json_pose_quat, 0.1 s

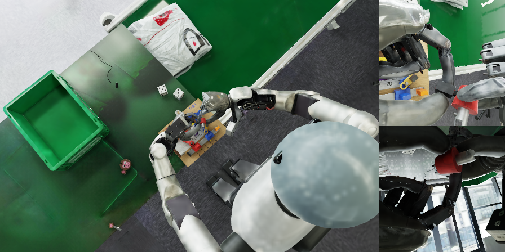R 361 -4 254, 10 80 -59, 54 46 71, 20, tips 91 103 104, 39 137 133, 15 103 70, -4 109 76, -20 105 68. L 370 7 239, -68 -73 -9, -73 67 14, 9, tips 90 -113 94, 40 -129 128, 15 -102 70, -3 -112 70, -17 -107 70. Camera 246 168 1236, 14 -12 -98, -68 -73 -1
{"right": {"position": [0.361, -0.004, 0.254], "rotation": [0.086, -0.274, -0.849, -0.444], "gripper": 0.020, "thumb": [0.091, 0.103, 0.104], "index": [0.039, 0.137, 0.133], "middle": [0.015, 0.103, 0.070], "ring": [-0.004, 0.109, 0.076], "little": [-0.020, 0.105, 0.068]}, "left": {"position": [0.370, 0.007, 0.239], "rotation": [0.635, 0.341, -0.656, 0.225], "gripper": 0.009, "thumb": [0.090, -0.113, 0.094], "index": [0.040, -0.129, 0.128], "middle": [0.015, -0.102, 0.070], "ring": [-0.003, -0.112, 0.070], "little": [-0.017, -0.107, 0.070]}}

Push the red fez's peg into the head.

{"right": {"position": [0.361, -0.004, 0.255], "rotation": [0.085, -0.275, -0.848, -0.445], "gripper": 0.000}, "left": {"gripper": 0.028, "index": [0.040, -0.131, 0.129], "middle": [0.015, -0.101, 0.070]}}
